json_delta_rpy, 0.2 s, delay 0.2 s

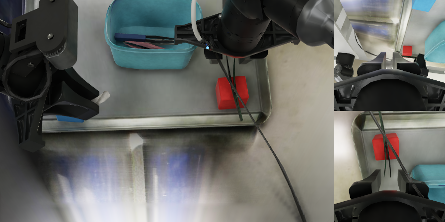R 367 -114 50, 16 2 -99, 0 100 2, 32. L 253 77 142, -7 -66 -75, 99 4 -12, 11. Camera -4 2 713, 39 -3 -92, -3 -100 3

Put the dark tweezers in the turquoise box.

{"right": {"position": {"x": -0.5, "y": -0.7, "z": 0.0}, "rotation": {"roll": -0.4, "pitch": 0.0, "yaw": -0.5}, "grip": 0.00}, "left": {"grip": 0.05}}
